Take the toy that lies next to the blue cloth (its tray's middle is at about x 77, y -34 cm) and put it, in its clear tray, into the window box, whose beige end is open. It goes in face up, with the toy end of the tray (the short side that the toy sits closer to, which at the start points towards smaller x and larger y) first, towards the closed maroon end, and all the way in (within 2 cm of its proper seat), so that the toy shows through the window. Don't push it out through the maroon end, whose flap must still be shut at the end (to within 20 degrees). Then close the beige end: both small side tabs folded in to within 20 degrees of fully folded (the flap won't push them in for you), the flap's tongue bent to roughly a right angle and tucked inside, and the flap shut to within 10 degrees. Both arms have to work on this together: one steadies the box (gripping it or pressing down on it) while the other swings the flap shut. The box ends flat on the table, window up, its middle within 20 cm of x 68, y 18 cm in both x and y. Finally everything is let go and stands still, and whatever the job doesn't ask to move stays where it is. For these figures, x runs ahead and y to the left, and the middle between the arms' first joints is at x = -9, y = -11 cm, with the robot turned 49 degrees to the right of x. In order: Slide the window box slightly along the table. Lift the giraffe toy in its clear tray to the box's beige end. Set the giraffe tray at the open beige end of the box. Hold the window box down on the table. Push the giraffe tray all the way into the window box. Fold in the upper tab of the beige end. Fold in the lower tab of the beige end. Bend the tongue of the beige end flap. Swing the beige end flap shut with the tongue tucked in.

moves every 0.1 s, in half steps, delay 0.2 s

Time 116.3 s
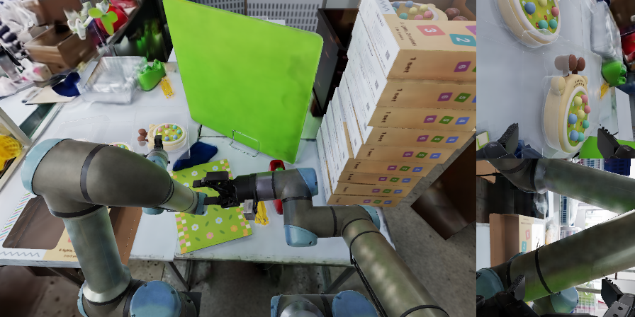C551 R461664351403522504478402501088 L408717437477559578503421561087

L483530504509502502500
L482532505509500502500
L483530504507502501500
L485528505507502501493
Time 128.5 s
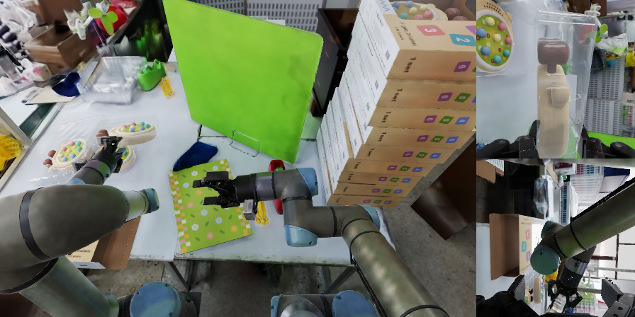C551 R461664351403522504478402501088 L384683417503535594501406535042

L490498469500522500490
L490498469500522500490
L495502482499514501490
L493500481500514500490
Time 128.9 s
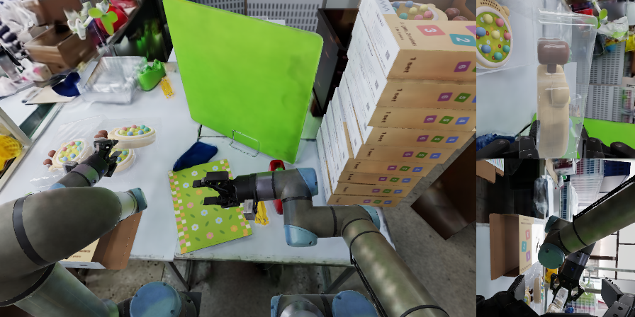C551 R461664351403522504478402501088 L382682412514534593505406534042

L493500478500518500490
L490500469500524500490
L491502474500522500490
L490502472500522500490
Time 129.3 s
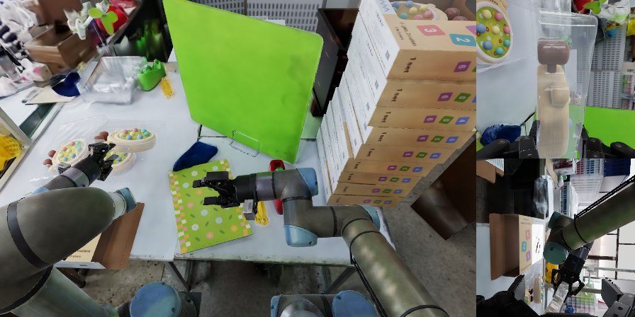C551 R461664351403522504478402501088 L381681408524534591509406533042

L491500471500524500490
L491500468500526500490
L494500473500522500490
L494500473500522500490
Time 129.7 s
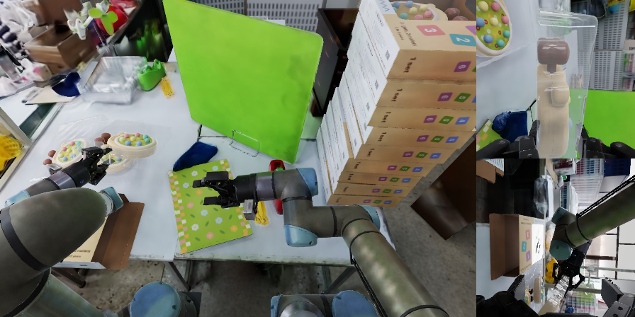C551 R461664351403522504478402501088 L380681401539534585514406531042

L496498472500524500490
L494496468500528500490
L496496478500520500490
L496496478503522500490
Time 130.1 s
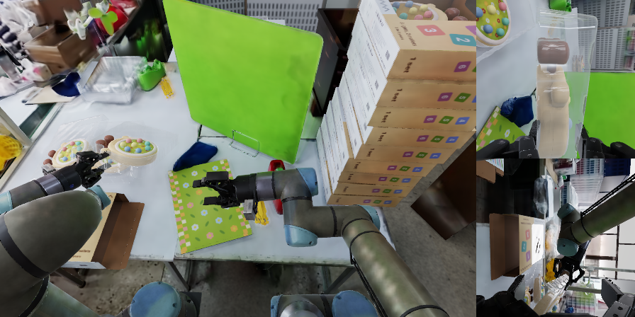C551 R461664351403522504478402501088 L379682397550535579518406530042

L496498475501524499490
L494496468503530500490
L497498468500530500490
L497498468503532500490
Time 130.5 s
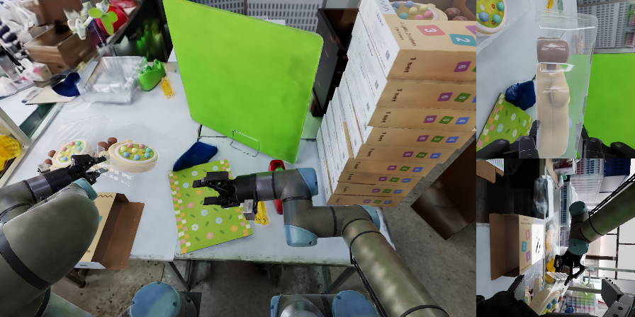C551 R461664351403522504478402501088 L378681392562534571522406526042

L497498470501530499490
L495500469501530499490
L495502469500530500490
L496502472500528500490
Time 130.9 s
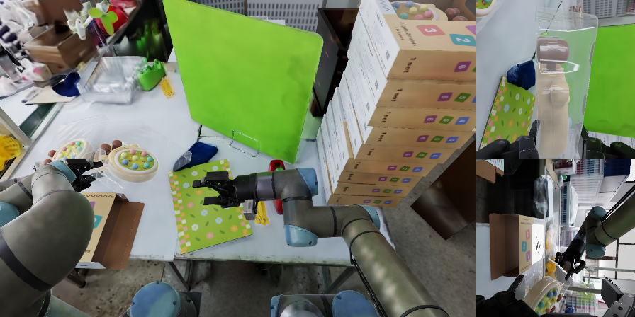C551 R461664351403522504478402501088 L378681386575533558526406521042

L496504472500530500490
L495504469501532499490
L494504471501530499490
L494504471501526490490
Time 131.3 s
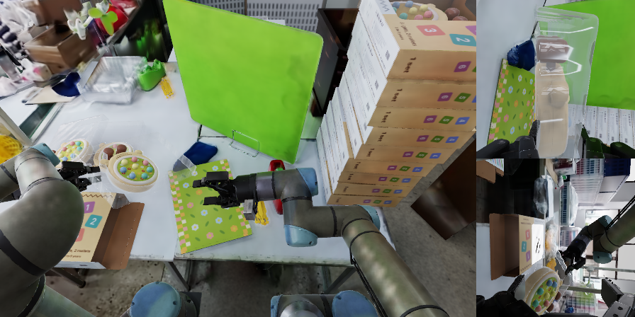C551 R461664351403522504478402501088 L377681380585533540530406514042

L494504471499524486490
L496504472501522484490
L496506475501520484490
L494504476501518484490
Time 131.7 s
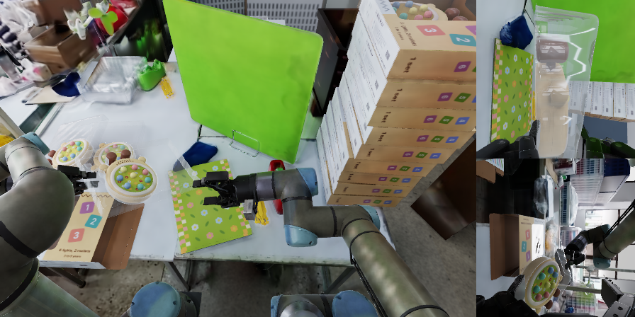C551 R461664351403522504478402501088 L376681375592528527527404509042

L493504478499516486490
L495504479499514489490
L496504483501514490490
L496504483501514490490
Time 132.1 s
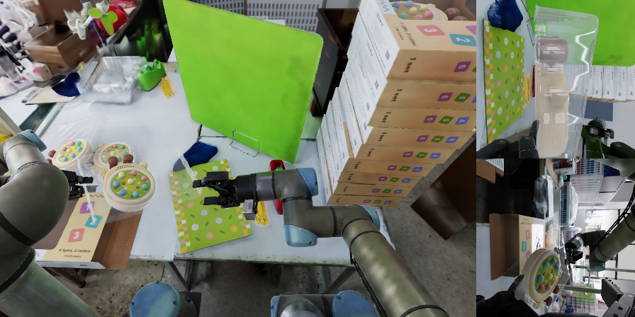C551 R461664351403522504478402501088 L375682371597520517519402506042

L498504485501512490490
L498504487500510492490
L497502489500510492490
L498502490500510492490
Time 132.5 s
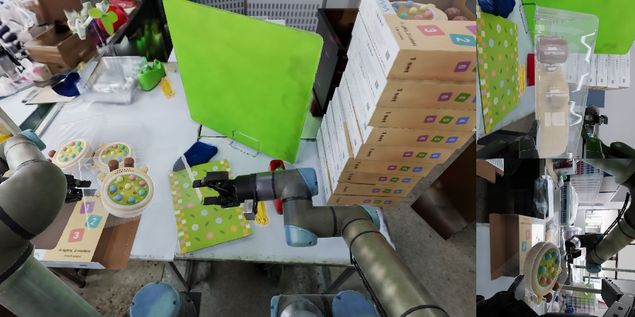C551 R461664351403522504478402501088 L375682368599514509514401504042

L500502492500508494490
L500502492500506494490
L498502493500506494490
L498502493500506494490
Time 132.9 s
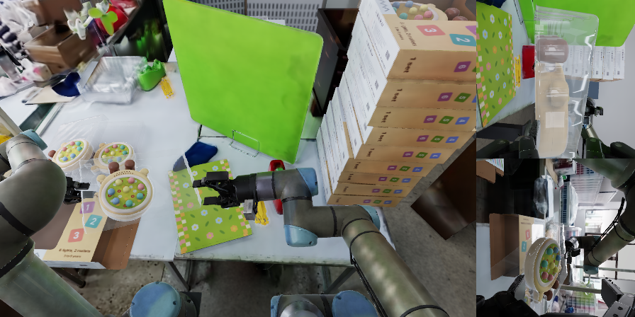C551 R461664351403522504478402501088 L374683366599510504510401504042

L500502494500506494490
L500502494498506496490
L500502494500506494490
L500502494
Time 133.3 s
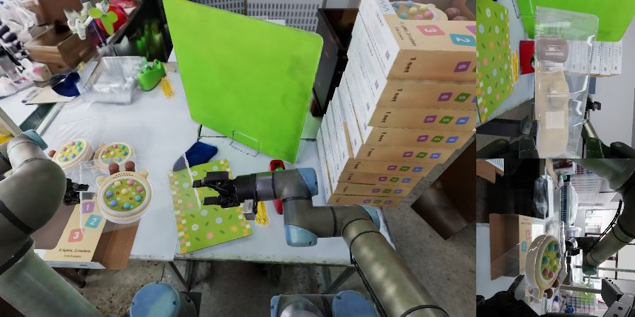C551 R461664351403522504478402501088 L374683365600508500507400503042

L498502496501504496490
L498502496500504497490
L498502493498506496490
L500502494498506496490
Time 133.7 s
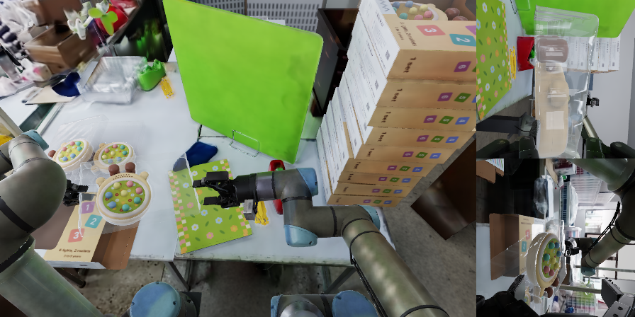C551 R461664351403522504478402501088 L374683364600505497506400502042

L500502494500506494490
L498502496501504496490
L500500494500504494490
hold
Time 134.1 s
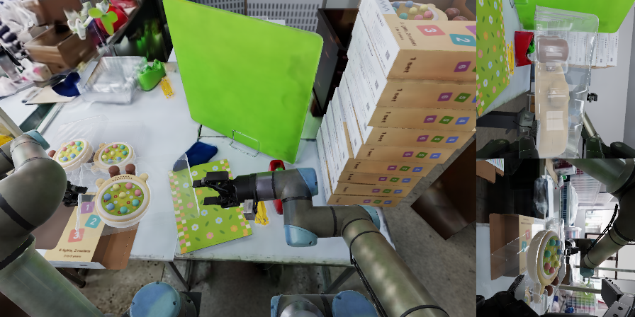C551 R461664351403522504478402501088 L373683363600504495504400502042

hold
hold
hold
hold
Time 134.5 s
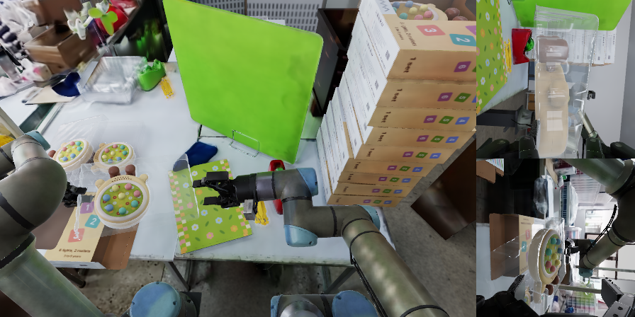C551 R461664351403522504478402501088 L373683362600502493502400502042

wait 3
R501504499 L500500500500502500490
R503506500500500503500 L500500500500504497490
R503508500
R503506500 L499500499501504496490
R503508500500500503500
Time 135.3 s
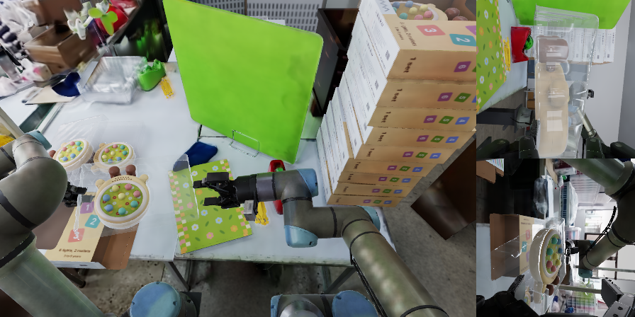C551 R461665351402521504479402501088 L373683362600501492501400503042

R503508500 L499500499501504496490
R501506501
R501504501500500503500 L500500500500504494490
R503506500
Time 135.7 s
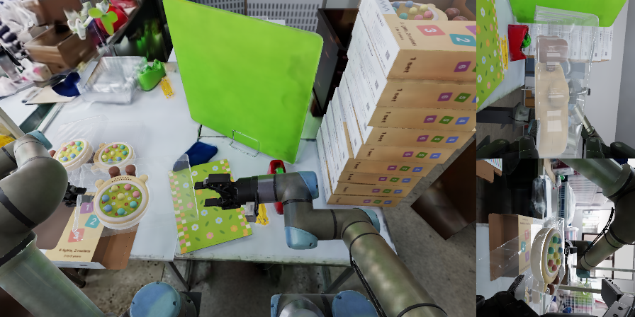C551 R462666351402520504480402501088 L373683362599499490499400502042

R503506500 L500500500501504496490
R503506500
R501504501500500503500 L500500500500504497490
R501504499 L500500500500504497490
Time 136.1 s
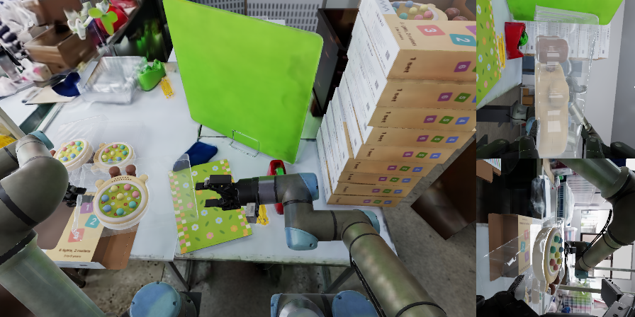C551 R462667351402519504481402501088 L373683362599497489497400502042

R501504499
L499498499502510489490
L499498499500516482490
L499498499503520476490
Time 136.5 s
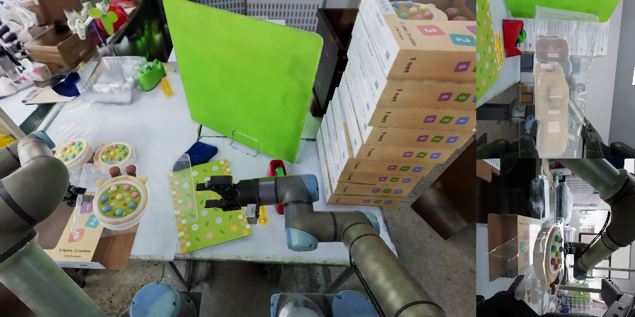C551 R462668351402518504482402501088 L373683362599495487495400502042

L497498497502520477490
L497498497504520477490
L497498497502520477490
L499498499503520476490
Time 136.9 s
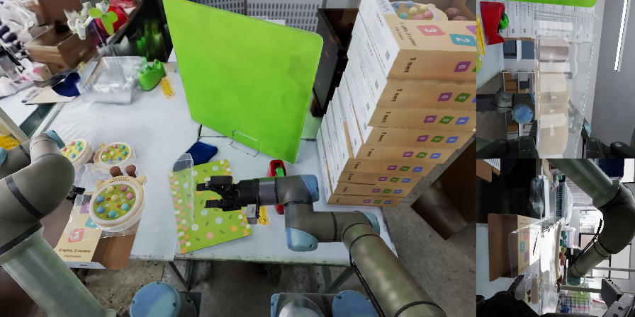C551 R463668351402518504482402501088 L373683361595482475482402502042

L497498497503520476490
L497498500502514486490
L497500500500506494490
hold
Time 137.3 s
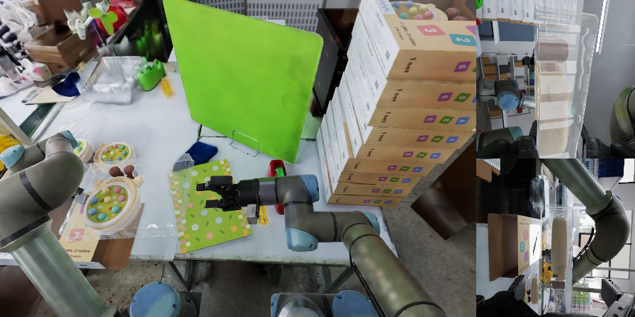C551 R463668351402518504482402501088 L373682361588470463468405503042

hold
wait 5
R489504503
R478508507500498503500
R480510504
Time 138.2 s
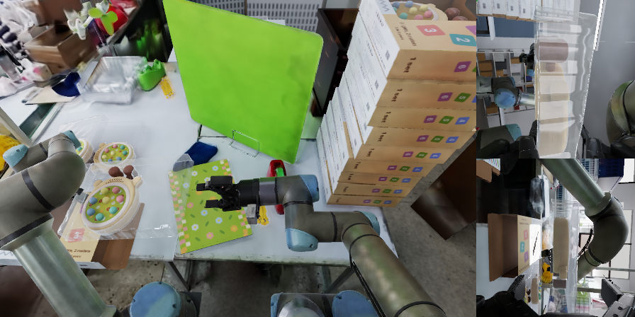C551 R462668351402517504483402500088 L372682361587468462467406504042

R480508504
R478508504
R479510503
R480506501
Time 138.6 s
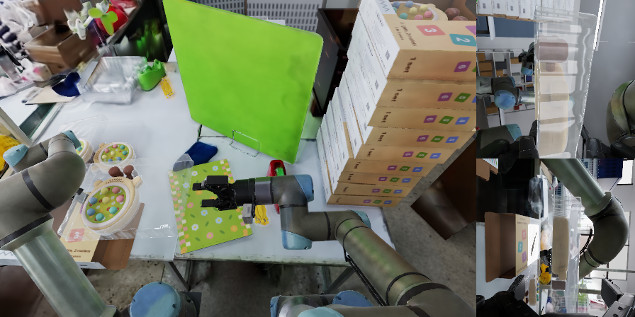C551 R459669352401516503484401500088 L372682361587468462467406504042

R480504501
R477504501
R480504501
R480504501
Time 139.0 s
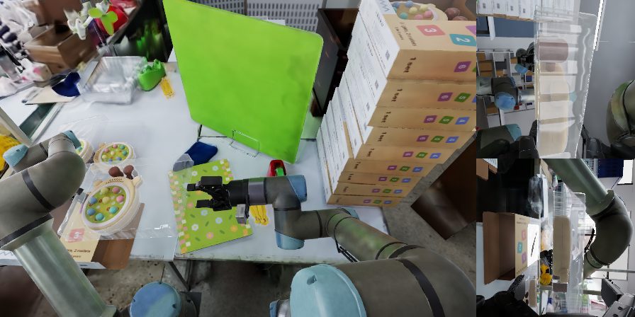C551 R455670352401516503484401500088 L372682361587468462467406504042

R482504502
R485504502
R486502501
R486502501
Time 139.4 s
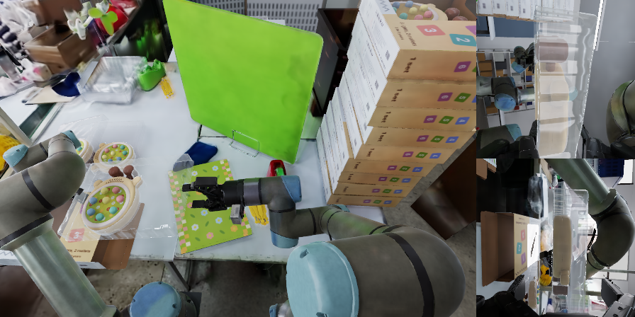C551 R452671352401516503484401500088 L372682361587468462467406504042

R486502501
R487502502
R489502501
R492502500
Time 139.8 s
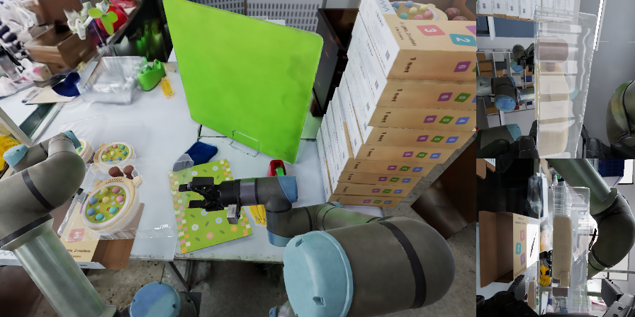C551 R449671352401516503484401500088 L372682361587468462467406504042

R493502502
R493502502
R493502502
R493502499
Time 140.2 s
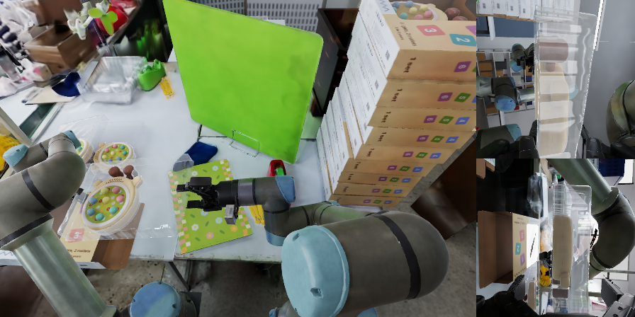C551 R448671352401516503484401500088 L372682361587468462467406504042

R494502500
R493502502
R493502502
R493502502
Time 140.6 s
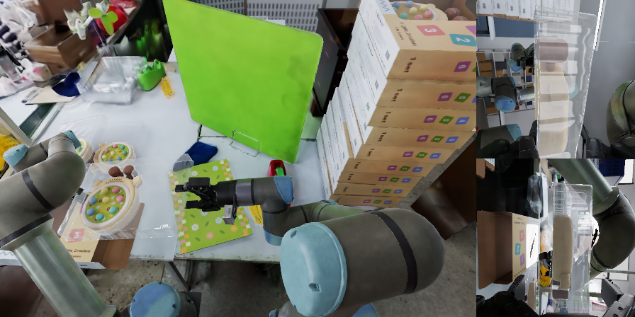C551 R447672352401516503484401500088 L372682361587468462467406504042

R494502500
R494502500
R494500500
R493500502
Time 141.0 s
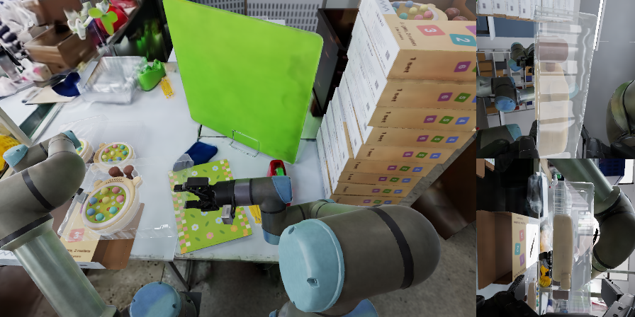C551 R446672352401516503484401500088 L372682361587468462467406504042

R493502502
R494502500
hold
hold
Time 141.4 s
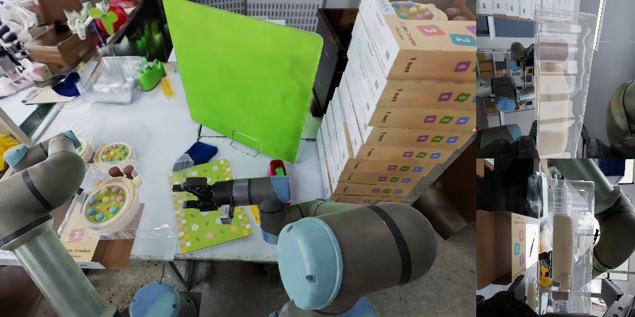C551 R445672352401516503484401500088 L372682361587468462467406504042

R499500501501500501460
R499500501501500501460
R500500500500500500460
R500500500500500500460
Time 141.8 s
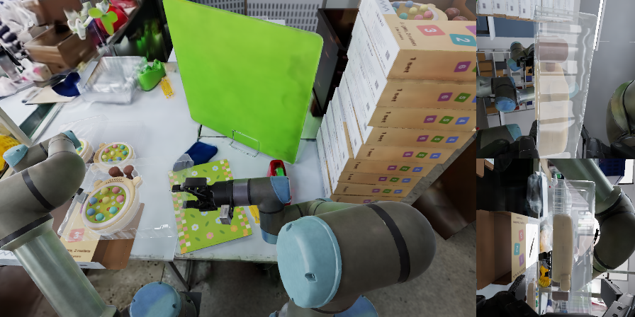C551 R445672353401516503484401500078 L372682361587468462467406504042

R500500500500500500460
R500500500500500500460
R500500500500500500460
R500500500500500500460
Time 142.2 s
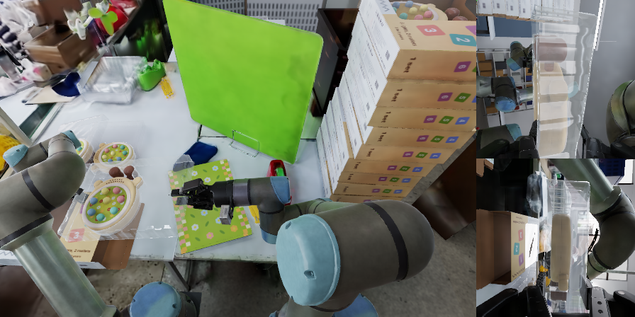C551 R445672353401516503484401500043 L372682361587468462467406504042

R500500500500500500460
hold
hold
hold
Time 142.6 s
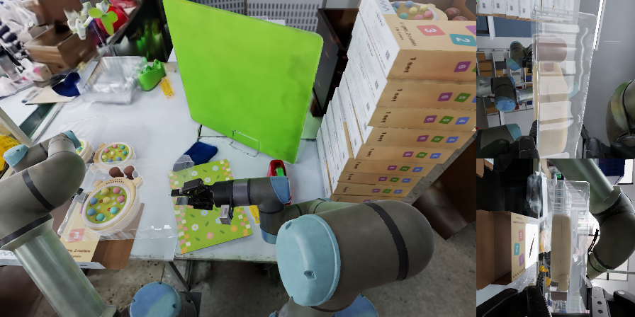C551 R445672353401516503484401500043 L372682361587468462467406504042

hold
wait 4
L501500501500500500540
L501500501500500500540
L501500501500500500540
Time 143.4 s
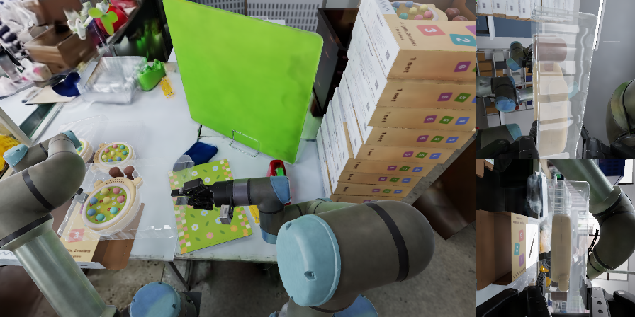C551 R445672353401516503484401500043 L372682361587468462467406504042

L500500500500500500536
L500500500500500500523
L500500500500500500510
hold
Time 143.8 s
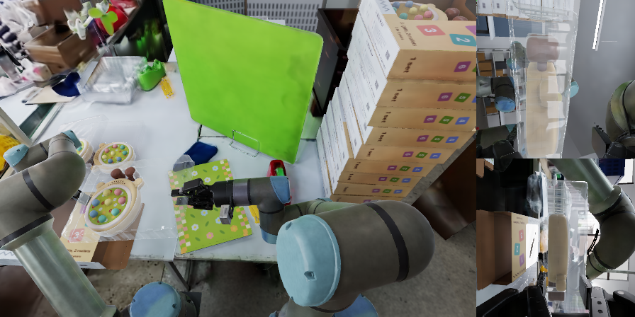C551 R445672353401516503484401501042 L372682361587468462467406504082

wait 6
R510494498500500497490 L490504499
R520490496500500494490 L479508500
R530486497501500493490 L470512500
R530486497498502493490 L469514499
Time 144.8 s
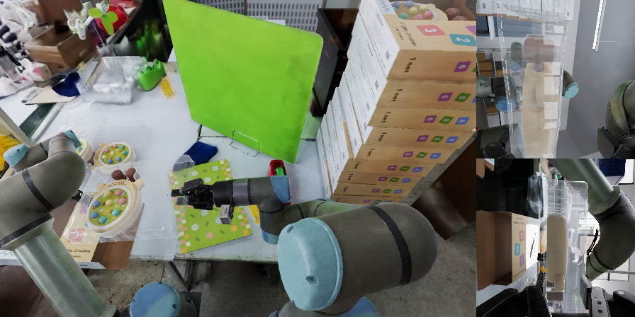C551 R446671352402518503482402501042 L371683361587468462467406504087

R530486497498502493490 L470514500
R525486496500502494490 L473512500
R520506499 L484506491501496511500
R513522501 L490504481501492523500
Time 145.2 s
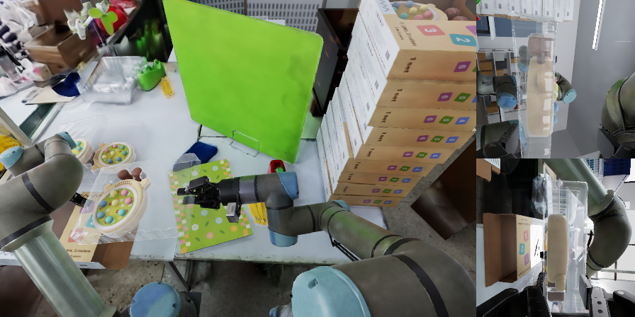C551 R451669351402521503479402501042 L366685362587468462467406504087

R508532500499500499490 L496500478502488528500
R507530501 L496500478501488525500
R508532500 L496500478500488527500
R509530502 L496500478500490527500
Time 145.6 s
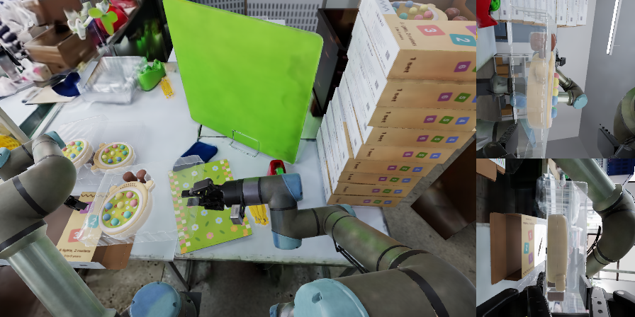C551 R453672351403523504477403501042 L364686359592480466479402502087

R510530501 L496498480502490528500
R509530502500500497490 L496500478502490528500
R507532501 L496500478502488528500
R507532501 L496500478500488527500
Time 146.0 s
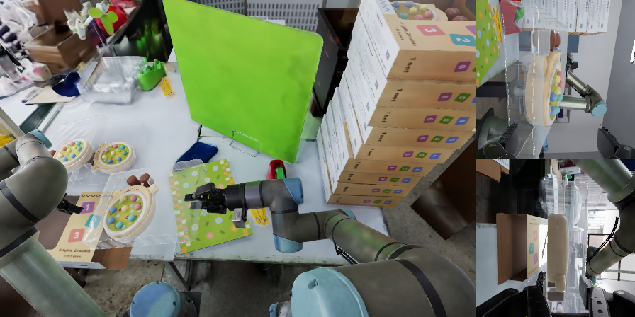C551 R454677351403523504477403501042 L364686355596496472496400501087

R507532501 L496498478502488528500
R507528501 L495498479500490527500
R504528501 L496500478502488528500
R503530500 L494500476500488530500
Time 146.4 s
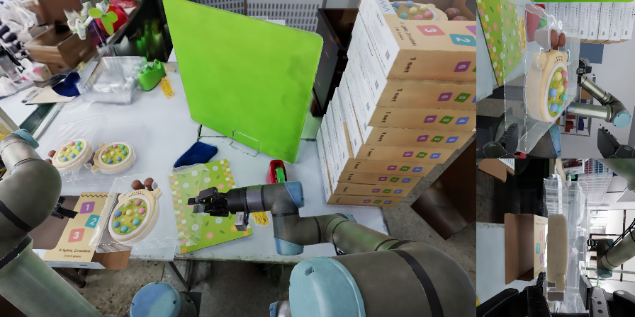C551 R456683351403524504476403501042 L363686351597513479514401500087

R501526501 L496500478501490525500
R501526501 L495500479500490527500
R501528501 L494500476502488531500
R501526501 L495498479500488527500
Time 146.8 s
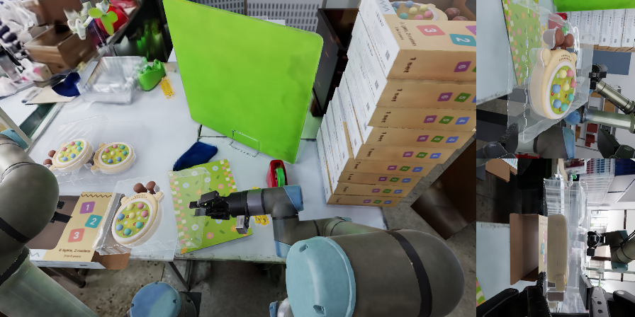C551 R456687351403524504476403501042 L362687347594530486530405502087

R500526500499500499490 L494498476500490527500
R500528500 L493502475500488530500
R500526500 L494500476502490528500
R500524500 L495500479501490525500
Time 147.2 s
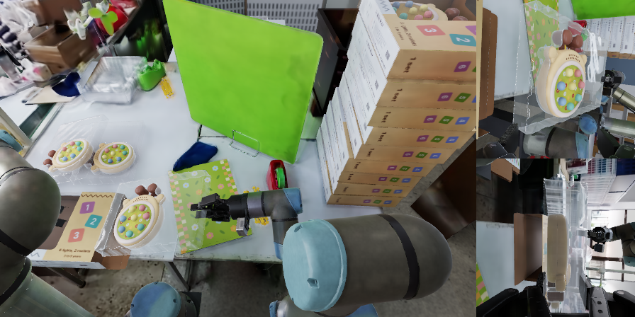C551 R456692351403524504476403501042 L361687343588546493546412504087

R500524500 L495500479500490524500
R500526500 L495498479500490527500
R500524500 L495500482500490524500
R500522500 L495500482501492523500
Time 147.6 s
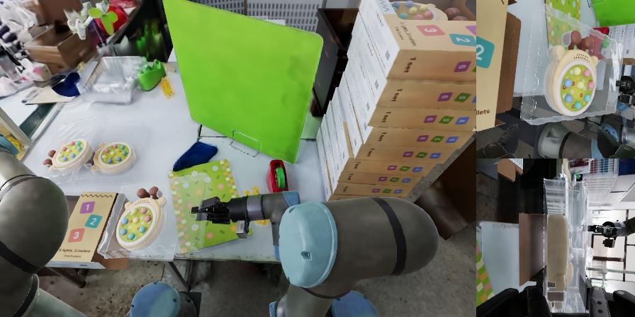C551 R456697351403525504475403501042 L360687339578562499562422508087

R500522500500500497490 L496500480501490523500
R500518500 L496498483501492520500
R500516500 L495500485501492517500
R500516500 L494500486499494516500
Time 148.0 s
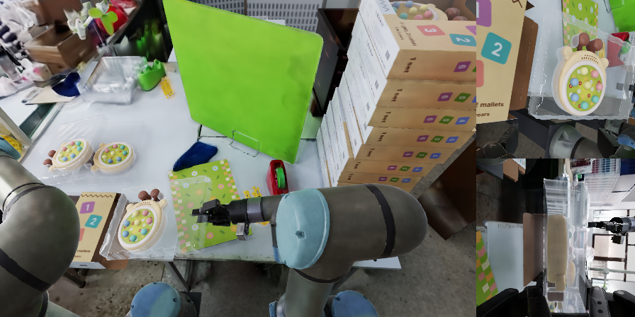C551 R456700351403525504475403501042 L360687336570571503571430511087

R500516500 L495500488499494516500
R499514499 L497498489499496513500
R499512499 L498500490501496511500
R500512500 L498500490501496511500
